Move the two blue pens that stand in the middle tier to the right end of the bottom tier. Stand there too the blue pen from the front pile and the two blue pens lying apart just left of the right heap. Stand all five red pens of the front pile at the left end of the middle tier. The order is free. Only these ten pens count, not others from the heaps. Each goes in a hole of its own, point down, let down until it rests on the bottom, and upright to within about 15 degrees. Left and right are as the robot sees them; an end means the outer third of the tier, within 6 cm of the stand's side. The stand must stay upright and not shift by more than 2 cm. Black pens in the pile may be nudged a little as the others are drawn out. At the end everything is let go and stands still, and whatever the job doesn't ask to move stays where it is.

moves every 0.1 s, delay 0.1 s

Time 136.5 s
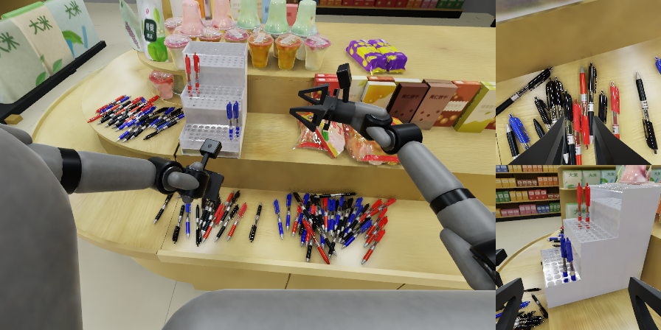C546 R530584391407500538538500593089e590583283 L476632364524578558593499463024e427538289

R501505501 L511536493493499503500
L509523492495499501500
L504515500498499501500
L500517500498498502500e512507508
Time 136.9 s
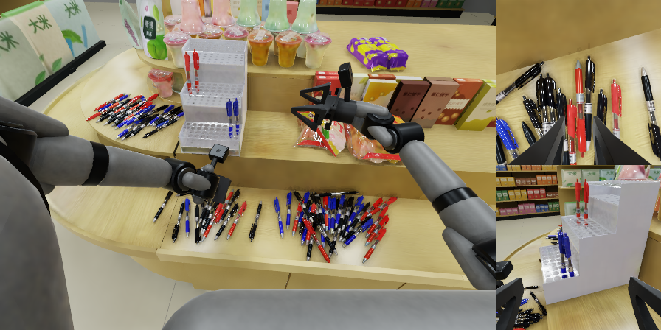C546 R533585389408500538538501592089e593584280 L482641361521582553593500464024e437540292

L500520498498498502500e513507509
L505516497498500501500
L502509501
L499509499
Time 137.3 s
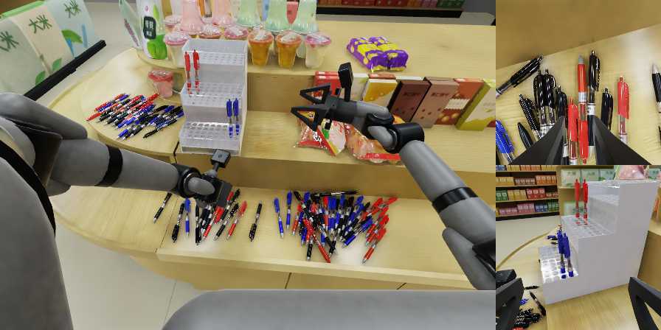C546 R533585389408500538538501592089e593584280 L482647361518584552594502465024e440542294

L499510498
L500510499e508501505
L501509500e510500506
L502505501
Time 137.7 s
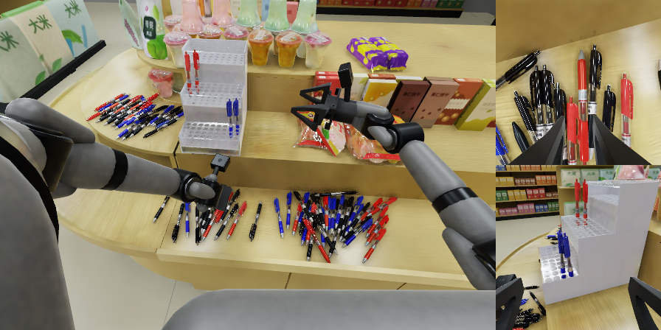C546 R533585389408500538538501592089e593584280 L482652359518585550593501465024e442544295

L501502504
L499505502
L499504502
L500502500e504499502
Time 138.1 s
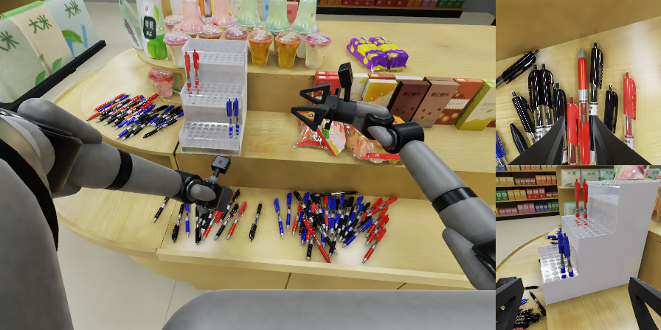C546 R533585389408500538538501592089e593584280 L482652360518584551594502465024e443544296

Le504498502
hold
L499499503
L499500502
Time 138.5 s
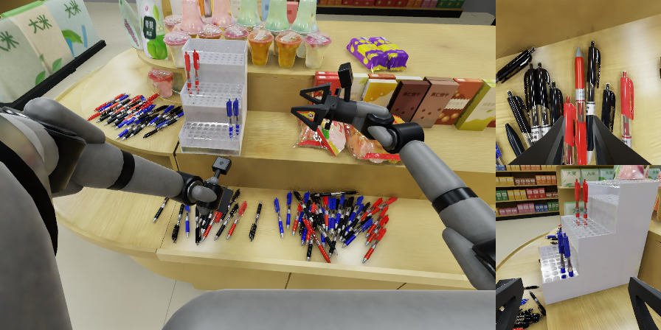C546 R533585389408500538538501592089e593584280 L482653360518584551594501465024e444544296

hold
hold
hold
hold
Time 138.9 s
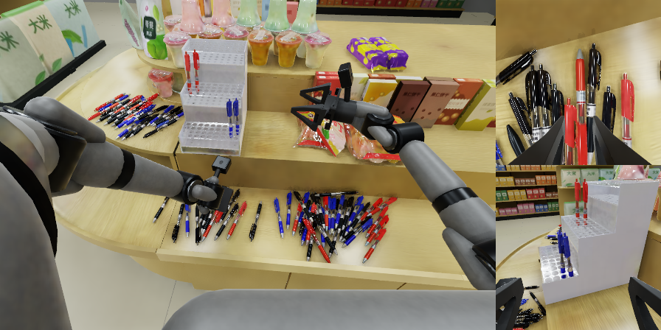C546 R533585389408500538538501592089e593584280 L482652360518584551594501465024e444544296

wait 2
L501503504499499500489
L502505507499499500489
L505509508498500500495
L508511507
L508512505498499500500
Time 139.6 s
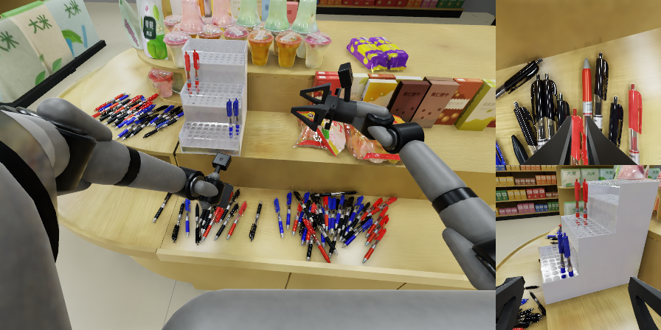C546 R533585389408500538538501592089e593584280 L483654365517584552594502466012e447545298

L505509501e513503505
L504509500e512502505
L504508502
L504506504
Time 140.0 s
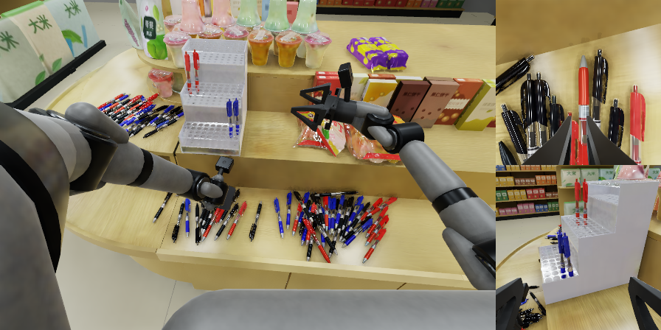C546 R533585389408500538538501592089e593584280 L483657366515585550594502467012e451547299

L504508502
L503508499
L503507498
L502507499e508502502
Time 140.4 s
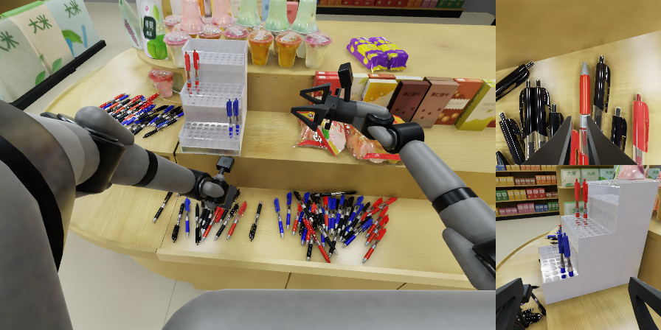C546 R533585389408500538538501592089e593584280 L484658366516585550595502468012e453548300

L502506499e508501502
L503503498
L503500501
L502501501
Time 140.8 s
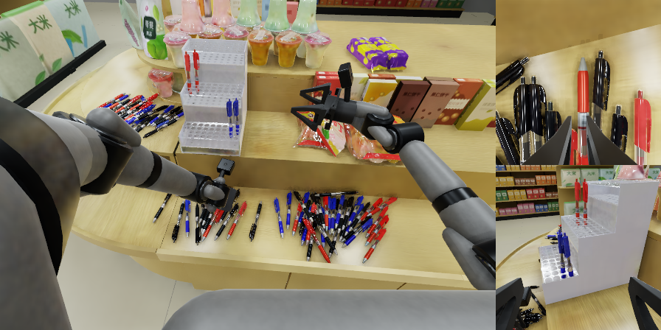C546 R533585389408500538538501592089e593584280 L484660366516585550594502467012e454549300

L502501500
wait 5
L500502499
L500503500
L500505500
L502506500
L502509499
L502509499
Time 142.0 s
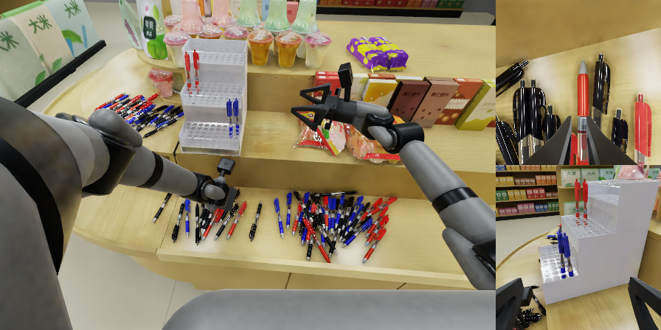C546 R533585389408500538538501592089e593584280 L484661366516585550595501467012e455549300

L501507499e509502502
L501507500e509502502
L502507501
L502505502
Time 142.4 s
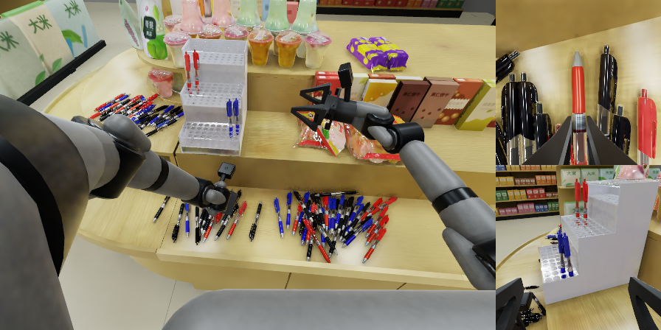C546 R533585389408500538538501592089e593584280 L485664366516585550594501467012e457551301

L501505500
L501505498499500500488
L500503500500500500488
L500502500500501500492
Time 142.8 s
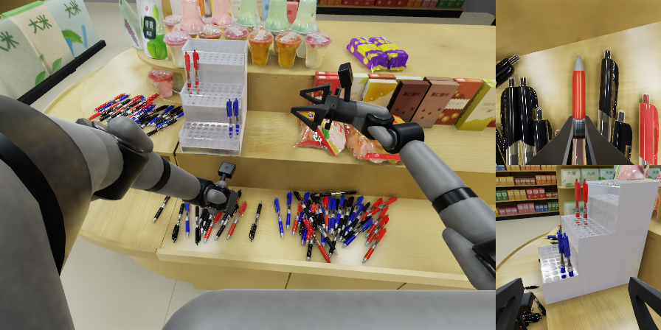C546 R533585389408500538538501592089e593584280 L485665366516585550595501468009e458552301

L500502499500501500492
L499502499500500501492
L499502499
L500502499
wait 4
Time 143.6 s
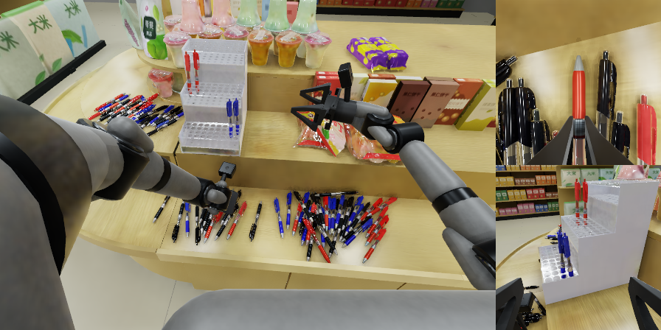C546 R533585389408500538538501592089e593584280 L485665366517585550595501467009e458552301

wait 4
L499499500
L500496500
L499489501500501501492
L500483501500502501492
L494475504501504505492
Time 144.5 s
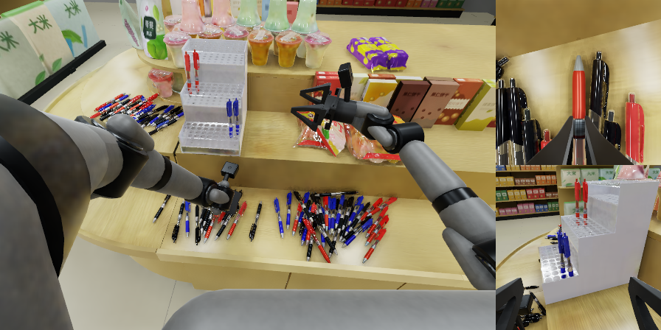C546 R533585389408500538538501592089e593584280 L488662366518585549594501465009e458549301

L492471504501506508492
L494469504500510510492
L494467505501513512492
L494466505501514514492
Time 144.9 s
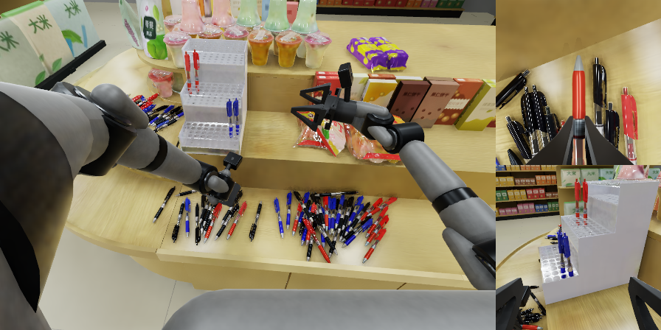C546 R533585389408500538538501592089e593584280 L485651366512587548587513453009e458538301

L496466504501514514492
L497466505502514513492
L498467505501514513492e500475496
L496467504501514513492e499477495
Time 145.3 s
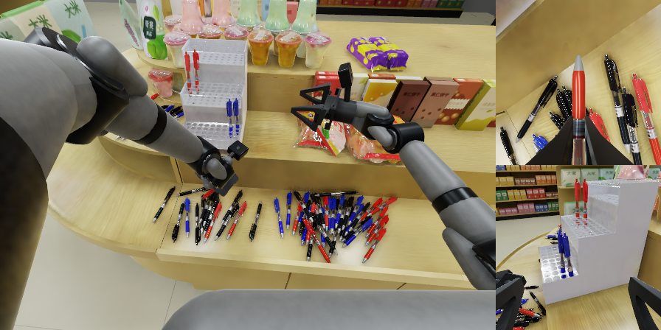C546 R533585389408500538538501592089e593584280 L483640367505588547574528439009e460528301

L494467505501513513492
L489467505501513514492
L493467505501514513492
L499469504500514513492e500480492
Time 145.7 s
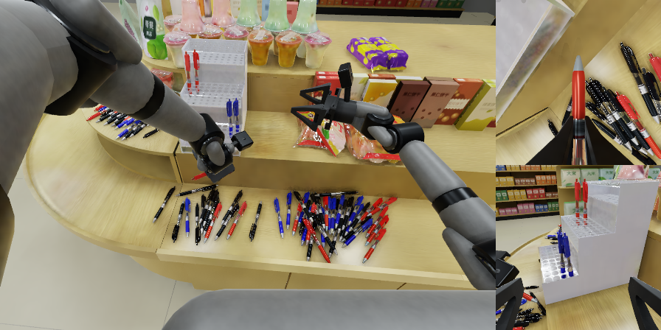C546 R533585389408500538538501592089e593584280 L480627369496587549555542428009e461518299

L498469504500514513492e497482492
L495470505500513512492
L487469505500512514492
L491468507500513514492
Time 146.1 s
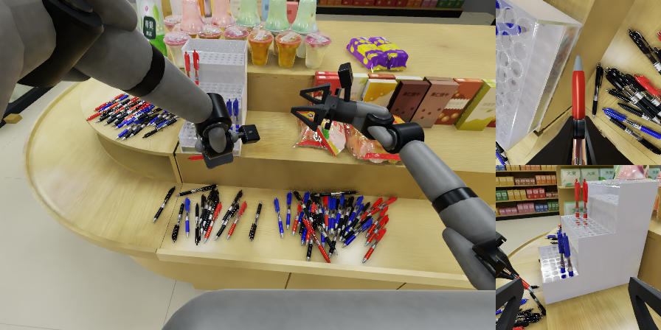C546 R533585389408500538538501592089e593584280 L477614371488585551527552419009e462509295

L497469506500514513492e497483489
L496470506500514513492e493486489
L491471506499512512492
L486471507500512514492
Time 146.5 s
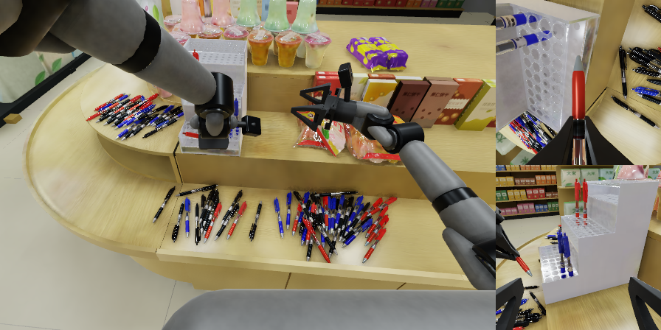C546 R533585389408500538538501592089e593584280 L478603374484583554502555416009e463503292

L491468509501513513492
L496471509500514513492e497488488
L497472510499514513492e493491489
L491473510500512513492
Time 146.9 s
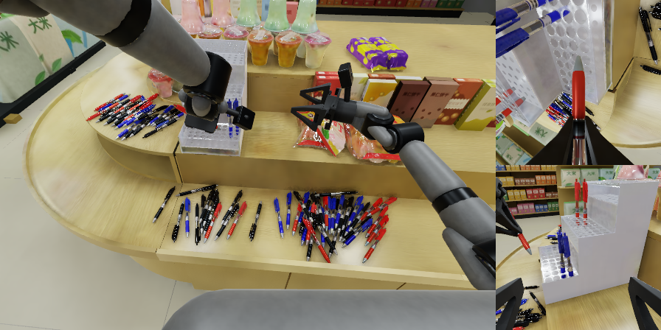C546 R533585389408500538538501592089e593584280 L474591378479578559474554420009e465497287

L486474511500512513492
L490473514500513513492
L491471517501513514492e493495493
L493474518501513514492e490499495
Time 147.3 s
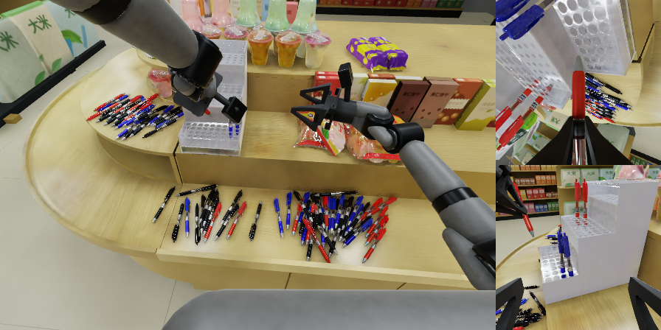C546 R533585389408500538538501592089e593584280 L470581383476573563450546427009e465494284

L489477518500512512492
L484483518499511513492
L486481521500511514492
L493483523500512514492e493507505
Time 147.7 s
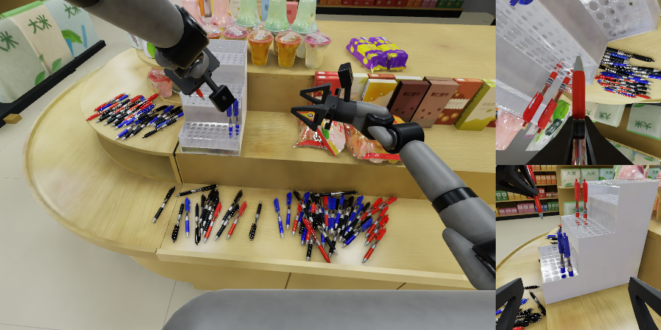C546 R533585389408500538538501592089e593584280 L466571393475567570427534441009e463494284

L495486524500513514492e491510507
L488493524499512512492
L483495525499511513492
L494496527500513513492
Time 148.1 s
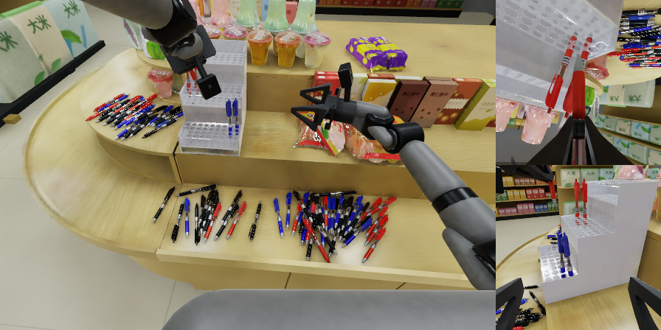C546 R533585389408500538538501592089e593584280 L462565404475562575412518456009e463498288

L501500528500514513492e504520517
L500506524500511511492e502521516
L495511518500508508492
L496510509499505505492
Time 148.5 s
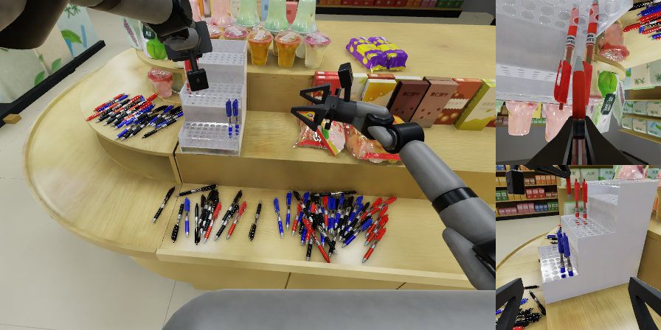C546 R533585389408500538538501592089e593584280 L461565414479557579404503472009e465504293

L501511504499502502492
L502512503500502502492
L500511504
L499511502
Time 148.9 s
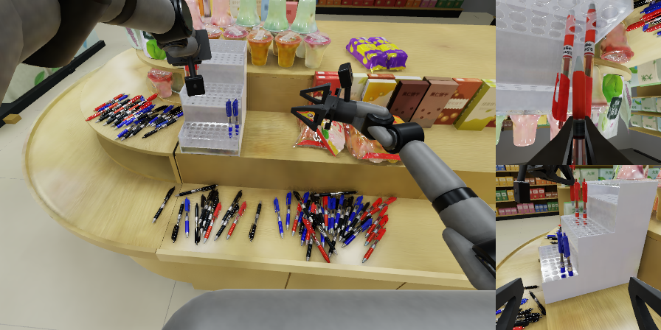C546 R533585389408500538538501592089e593584280 L462569415480558579403501474009e466507295

L499507501
L499505501
L500506501
L500505500e494503501
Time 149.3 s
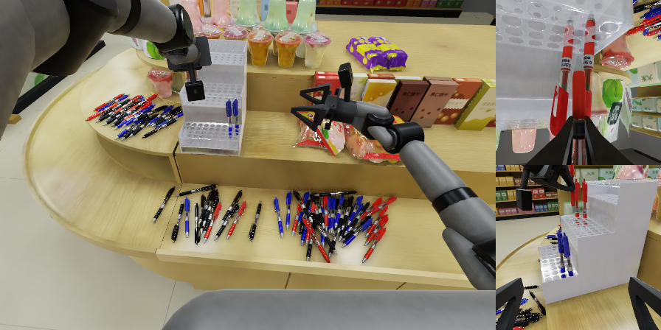C546 R533585389408500538538501592089e593584280 L462572416479558579403501474009e466509296

L500503500e494503500
L497504500
L493503500
L494502499
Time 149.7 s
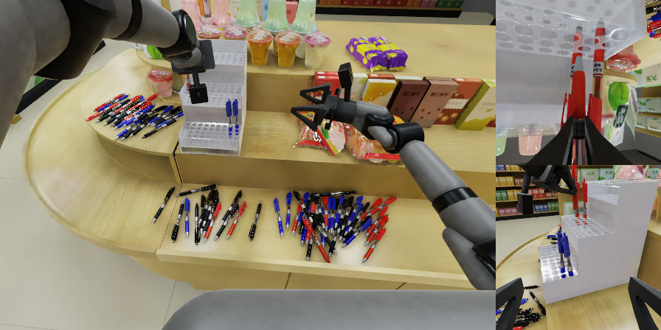C546 R533585389408500538538501592089e593584280 L464574416482558580403501477009e465510297

L495499500
L494497500
L494498500
L494498500
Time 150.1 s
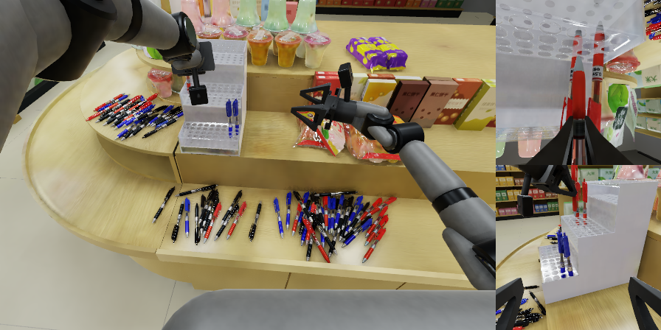C546 R533585389408500538538501592089e593584280 L464575416481558580403501476009e465511297

L496499500
hold
hold
hold
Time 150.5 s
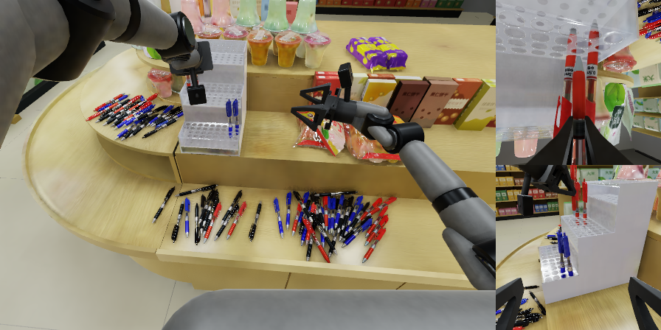C546 R533585389408500538538501592089e593584280 L462574416480557579403501475009e465511297

hold
L499502500
L498502500
L498504500499500501492
L498506500
L499509500
L499512499
L500514500
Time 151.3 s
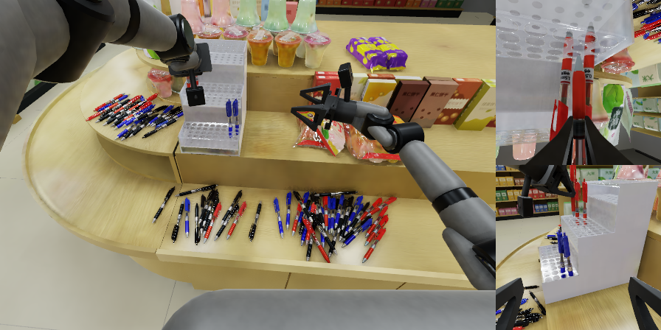C546 R533585389408500538538501592089e593584280 L461576416479558579403500475009e464511297

L501514501
L501516500
L502516500
L502513500
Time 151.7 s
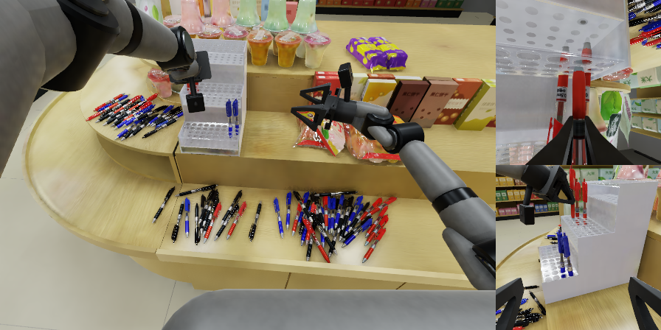C546 R533585389408500538538501592089e593584280 L461581416479557579403500474009e464514298

L502512500
L502510501
L502510501
L501510501
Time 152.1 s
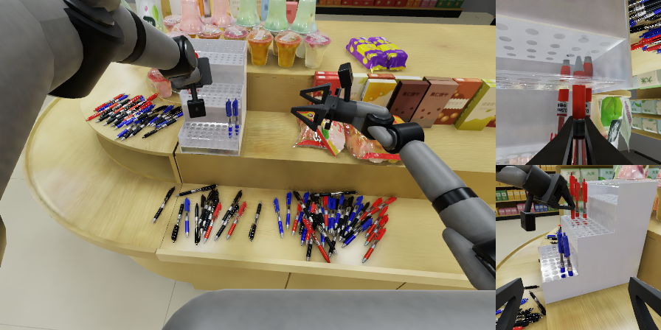C546 R533585389408500538538501592089e593584280 L461585415479558579403500474009e464516299

L502509501
L501508501
L501505501
L501503501
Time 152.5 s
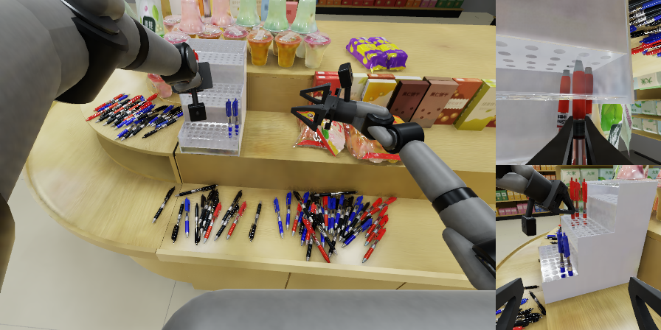C546 R533585389408500538538501592089e593584280 L461587415479558579403500474009e464517300

L501502501
L501502501
L501502501
hold
hold
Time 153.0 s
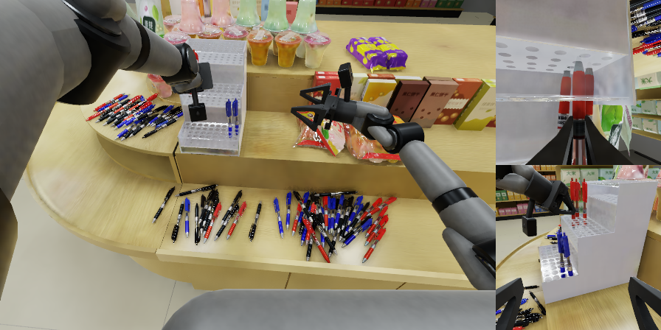C546 R533585389408500538538501592089e593584280 L461587416479558579403499474009e464517300

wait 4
L500501499500500500514
L500501499500500500509
L500501500500500500507
hold
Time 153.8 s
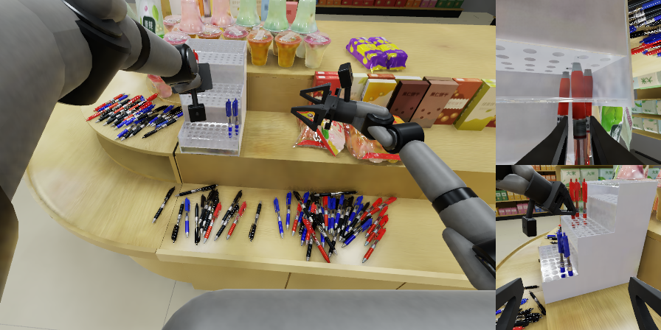C546 R533585389408500538538501592089e593584280 L461587416479558579403499475018e464518300

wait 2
L501501497
L502501495
L504501488
L500496484499500500500
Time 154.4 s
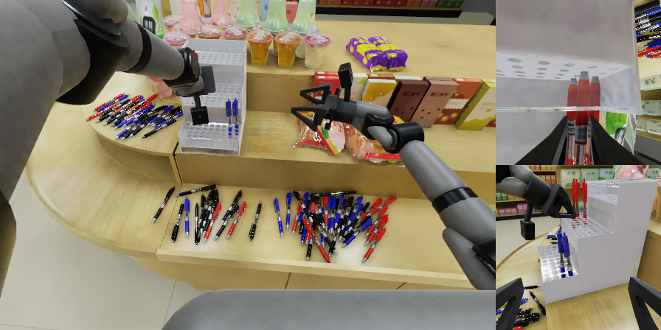C546 R533585389408500538538501592089e593584280 L463589414480558579403499476018e464516299

L501497475495501500500
L502497469493502501500
L500497480495501500500e486487488
L501500479493502500500e485490489
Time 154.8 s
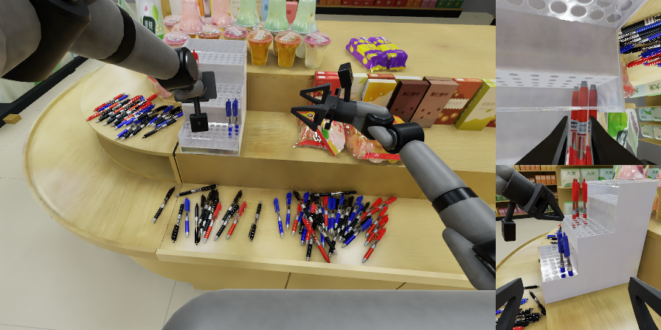C546 R533585389408500538538501592089e593584280 L466588403483564575402497481018e460509294

L500507470490504501500
L501510469489504501500
L502509473490504501507
L504511471489505500507
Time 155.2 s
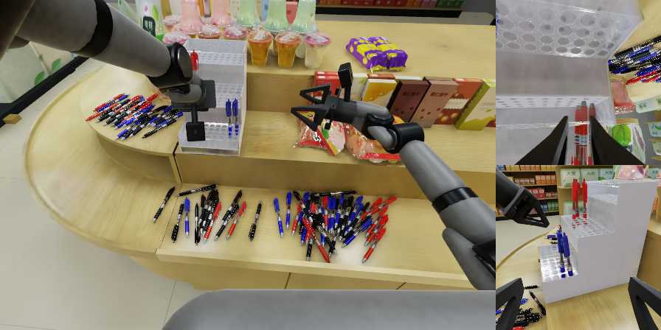C546 R533585389408500538538501592089e593584280 L467591392486573567401493487021e456505291

L506514471489505500500e489498493
L505517473489505500500e488501495
L502520473488505500500
L503522474489505500500
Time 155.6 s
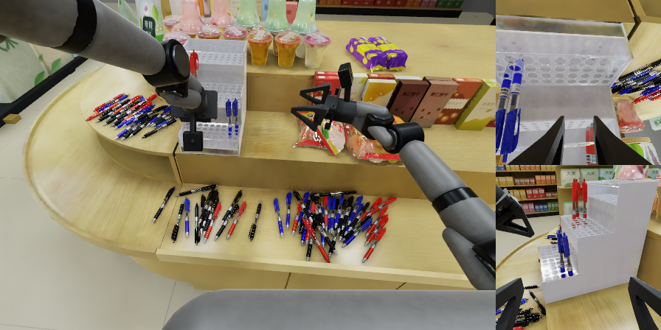C546 R533585389408500538538501592089e593584280 L469597381491583555400492496024e453504289

L504524474489505500500
L505526473487506500500
L505525475488506500500
L506527477489506500500e496513506
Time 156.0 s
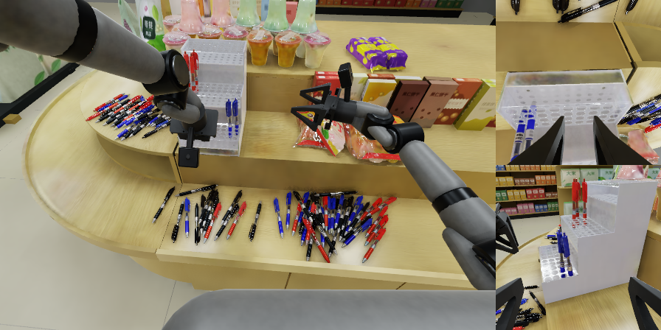C546 R533585389408500538538501592089e593584280 L470607371494591541400492505024e453506290

L506529478488506500500e496516508
L505528479488505500500
L501527481489505501500
L505530480488506500500
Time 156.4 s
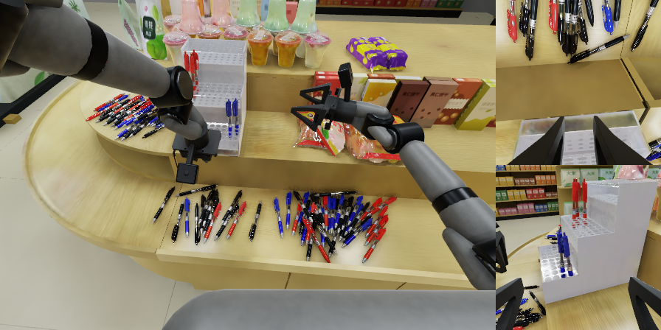C546 R533585389408500538538501592089e593584280 L472616364496596528401492512024e452510292

L506530480488506500500
L505532481488506500500
L505532482488507500500
L505531483488506500500
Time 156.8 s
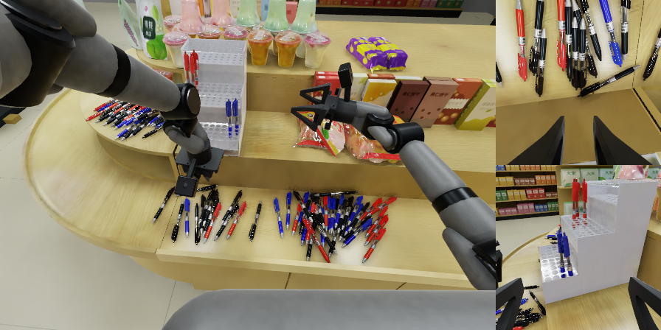C546 R533585389408500538538501592089e593584280 L473627356497599513403494522024e455517297

L507532485488505500500
L506532488489505500500
L507528490491505499500
L506524492494503499500
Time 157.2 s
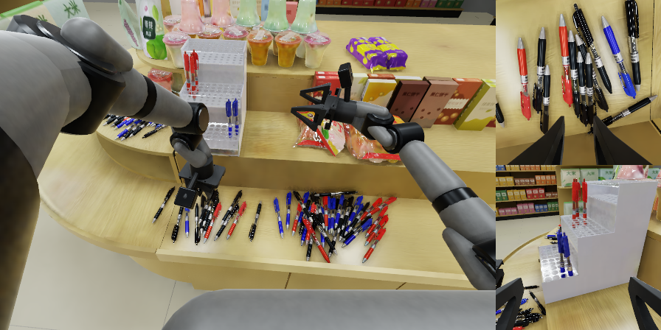C546 R533585389408500538538501592089e593584280 L473639351496600498405497530024e460528301

L504520496496502499500
L503517496496502500500
L504515496496502500500
L505508498
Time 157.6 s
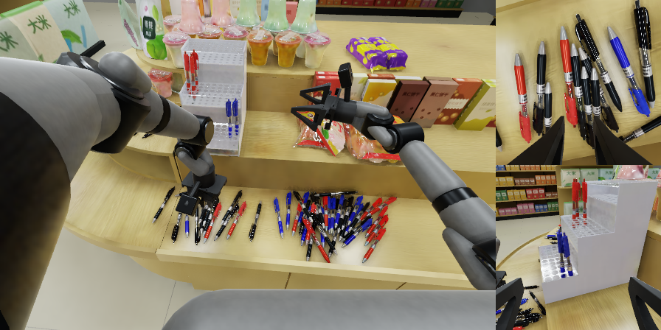C546 R533585389408500538538501592089e593584280 L473646349496600492405498533024e463535303

L504507499e499508501
L502507500e498507500
L499510498
L494510498
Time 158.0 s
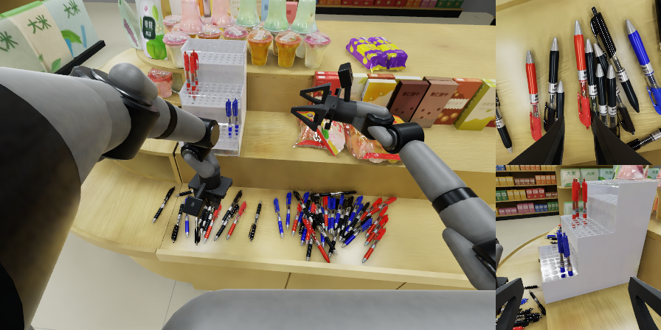C546 R533585389408500538538501592089e593584280 L476649350498600491406501534024e464538304

L497506499
L499505500
L500506500
L501505500
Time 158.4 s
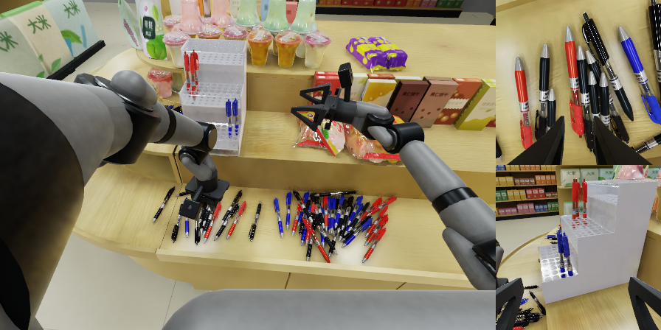C546 R533585389408500538538501592089e593584280 L474651349497599490406500533024e464540304

L501503500
hold
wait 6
L502504498500498500493
L503507498500496500493
